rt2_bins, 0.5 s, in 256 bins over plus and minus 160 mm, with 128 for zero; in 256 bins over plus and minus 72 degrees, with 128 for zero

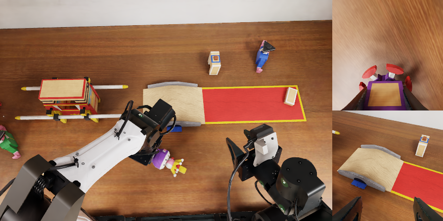R 211 -158 215, 83 35 -43, 39 -92 0, 51. L 219 84 54, -2 1 -100, 88 -48 -2, 31. Camera 66 30 793, 36 -1 -93, -3 -100 0

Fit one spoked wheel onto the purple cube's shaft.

0 128 128 128 128 128 128 116 128 128 126 129 129 128 255
